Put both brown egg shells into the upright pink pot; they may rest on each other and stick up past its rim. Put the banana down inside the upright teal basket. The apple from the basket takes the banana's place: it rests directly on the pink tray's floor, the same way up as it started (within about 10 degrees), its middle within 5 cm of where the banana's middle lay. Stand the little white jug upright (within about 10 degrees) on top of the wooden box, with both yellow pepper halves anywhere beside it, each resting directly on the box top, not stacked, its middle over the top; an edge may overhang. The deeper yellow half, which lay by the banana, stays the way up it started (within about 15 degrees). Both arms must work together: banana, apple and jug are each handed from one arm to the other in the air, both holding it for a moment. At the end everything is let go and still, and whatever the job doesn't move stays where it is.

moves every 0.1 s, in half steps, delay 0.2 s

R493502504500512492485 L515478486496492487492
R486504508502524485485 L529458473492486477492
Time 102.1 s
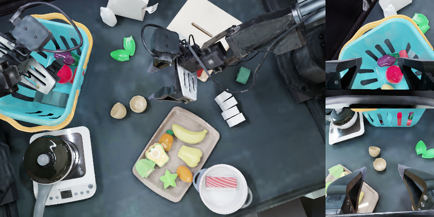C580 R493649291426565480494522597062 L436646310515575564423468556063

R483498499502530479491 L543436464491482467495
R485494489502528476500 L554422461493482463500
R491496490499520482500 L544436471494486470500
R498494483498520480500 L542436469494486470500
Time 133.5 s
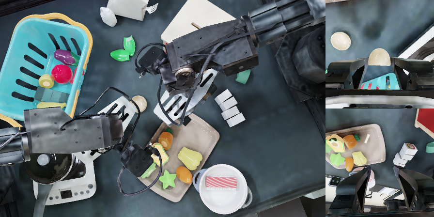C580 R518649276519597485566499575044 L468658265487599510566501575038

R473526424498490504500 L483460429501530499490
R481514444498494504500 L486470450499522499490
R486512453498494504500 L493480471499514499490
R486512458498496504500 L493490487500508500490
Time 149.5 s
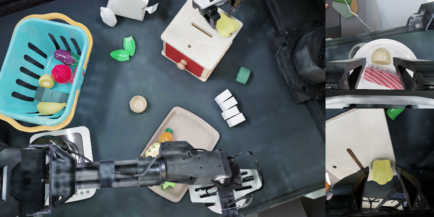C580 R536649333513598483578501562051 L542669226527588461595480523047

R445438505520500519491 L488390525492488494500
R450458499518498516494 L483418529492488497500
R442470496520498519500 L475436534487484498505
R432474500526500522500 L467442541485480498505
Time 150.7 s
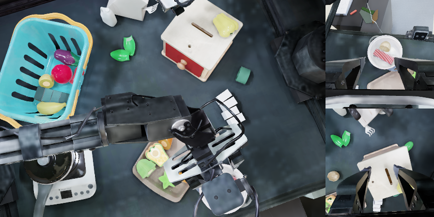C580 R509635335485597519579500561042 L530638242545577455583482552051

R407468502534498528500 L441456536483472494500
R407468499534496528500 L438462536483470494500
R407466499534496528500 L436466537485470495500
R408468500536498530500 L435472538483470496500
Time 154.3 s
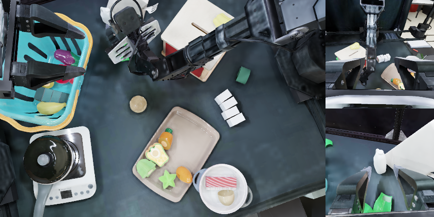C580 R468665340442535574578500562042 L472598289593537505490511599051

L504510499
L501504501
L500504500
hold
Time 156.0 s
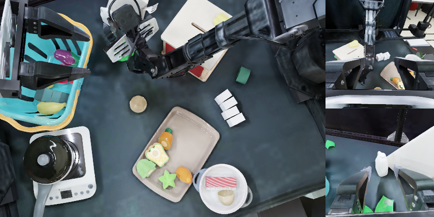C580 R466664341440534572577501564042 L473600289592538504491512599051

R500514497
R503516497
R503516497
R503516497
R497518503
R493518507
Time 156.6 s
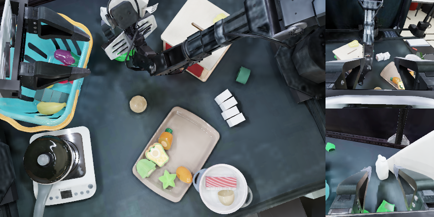C580 R466664342440534572577502564042 L473600289592538504491512599051

R490514512
R489510515
R489508515
R489508515
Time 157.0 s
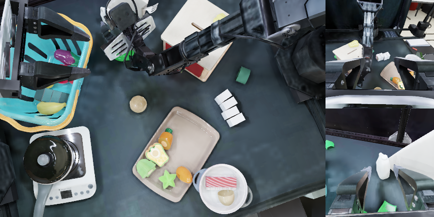C580 R464666343440534572577501564042 L473600289592538504491512599051

R491508511
R495508507
R498504504
hold
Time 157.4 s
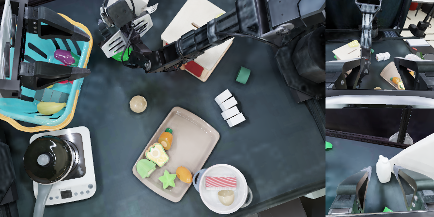C580 R463667345440534572577502564042 L473600289592538504491512599051

hold
R498502504
hold
hold
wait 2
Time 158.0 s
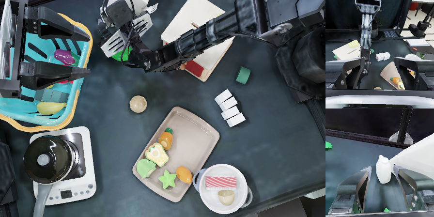C580 R462667345440534572577501564042 L473600289592538504491512599051

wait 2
R500500500500500500460
R501500499500500500460
R500498500500500500471
R501500499500498500476
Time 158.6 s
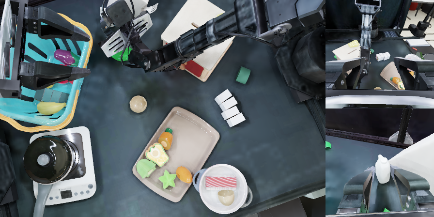C580 R463668345440535572577501564026 L473600289592538504491512599051

R500498500500500500476
R500500500500500500476
R510484491
R521470481
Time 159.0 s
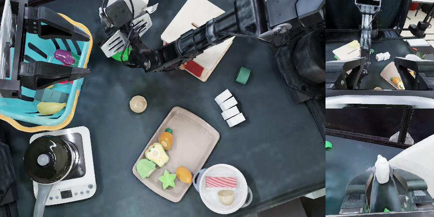C580 R462668345440534572577501564024 L473600289592538504491512599051

R531442472
R534420460
R524430464
R515452475
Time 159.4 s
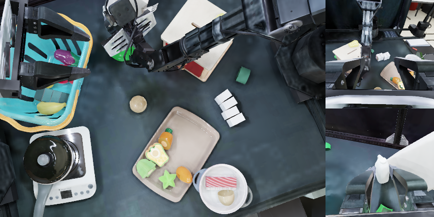C580 R466663344441535573578500563024 L473600289592538504491512599051

R509476489
R505486493
R505492493
R503490492
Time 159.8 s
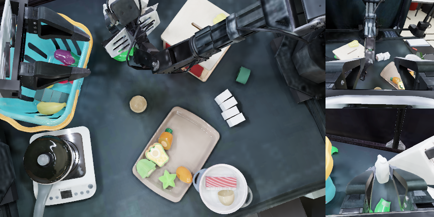C580 R468656341440535572577501563024 L473600289592538504491512599051

R505492493
R503492492
R500492492
R500494494
hold
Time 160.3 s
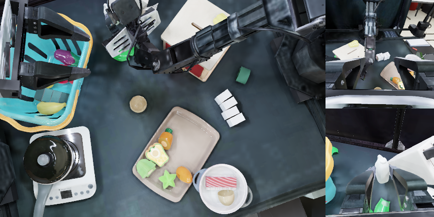C580 R468655340440534572577501564024 L473600289592538504491512599051

hold
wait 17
R509472492
R518446484499498499490
R523414466497488500490
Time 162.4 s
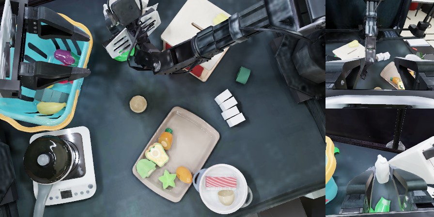C580 R468655340440534572577500564024 L473600289592538504491512599051

R526402457496482501490
R526400449494472500490
R523404446494468500490
R522406444493464498490
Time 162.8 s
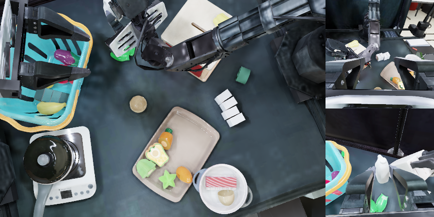C580 R472639334434535567572501570024 L473600289592538504491512599051

R521408443493464498490
R521412443493464498490
R521414440493464498490
R521428437492466497490
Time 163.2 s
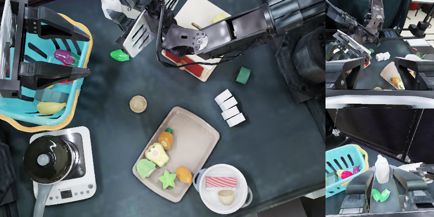C580 R476621324422537550555503584024 L473600289592538504491512599051

R521440434490468498490
R520454430490470498490
R520462427492470500490
R520476427493472498490
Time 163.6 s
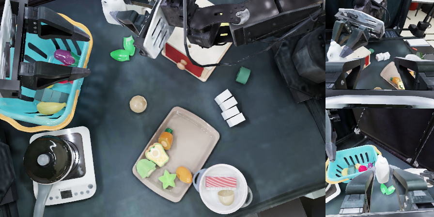C580 R480607314414539532537506593024 L473600289592538504491512599051

R520484430493474498490
R514498447494482497490
R509502454494486497490
R506504459497486497490
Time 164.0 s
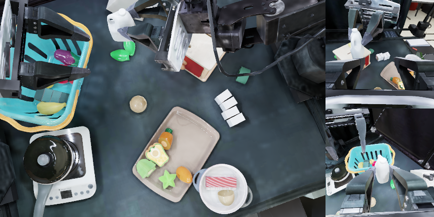C580 R485600303409539517522509597024 L473600289592538504491512599051

R506506462497488497490
R504506466497488497490
R501510469499490496490
R501508475500492497490
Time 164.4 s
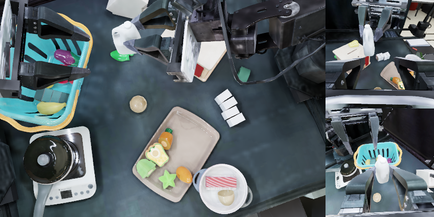C580 R487598297409539510515511598024 L473600289592538504491512599051

R500508476497494497490
R498510477497494497490
R498510477500492497490
R498510480500494497490
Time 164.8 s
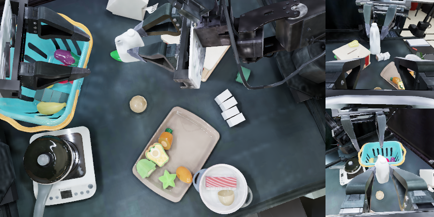C580 R489598294408540506511511599024 L473600289592538504491512599051

R496510484
R493512490
R492514494
R492514494
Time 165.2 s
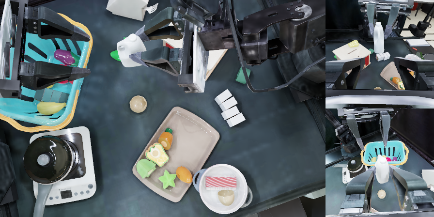C580 R489597292408540503509512599024 L473600289592538504491512599051

R492514494
R493514493
R494508497
R496506498
hold
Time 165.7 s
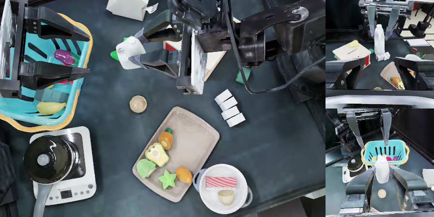C580 R489598291409541503508512599024 L473600289592538504491512599051

hold
hold
hold
hold
R500496500
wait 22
L523510501
L542518502
L538514500
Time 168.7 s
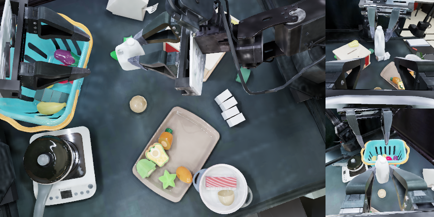C580 R489599291409541503508511599024 L474600289592538504490512599051

L538508500
L538508503
L537506504
L532504503
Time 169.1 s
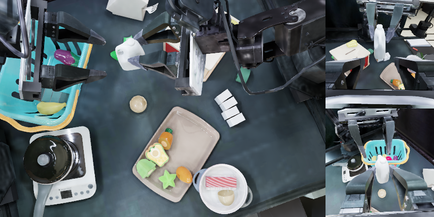C580 R489599291409541503508511599024 L479604289592539504490513599051

L528502504
L525500504
L523498501
L520498501
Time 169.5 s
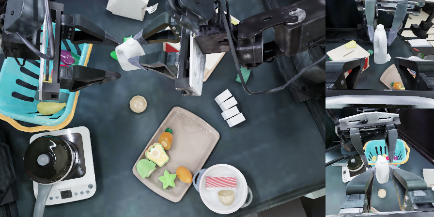C580 R489599291409541503508511599024 L484606289592539504490513599051

L518496502
L518496499
L518496499
L516496499501502499460
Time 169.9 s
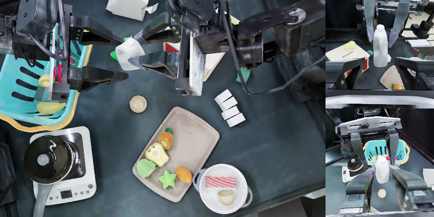C580 R489599291409541503508511599024 L487607290592539504490513599051

L508494500501500499460
L506492500501500499462
L504490502503500497476
L504490502503500497476
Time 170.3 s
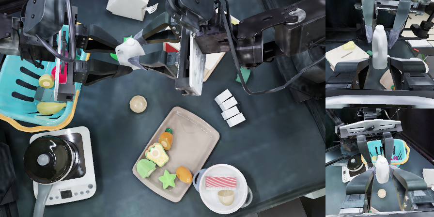C580 R489599291409541503508511599024 L488608289592539504490513599025

L504492502503500497476
L504494502
L504492502
L503494500
